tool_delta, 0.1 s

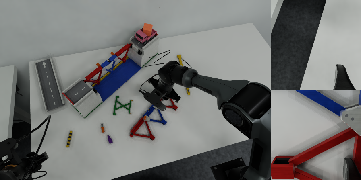R 113 727 311, 0 100 0, -77 0 64, 18. L -332 616 42, -20 92 35, 86 0 51, 37. Camera 740, 0 90 43, 100 0 0

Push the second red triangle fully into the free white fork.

R499500499500500500514 L500500500500500500501
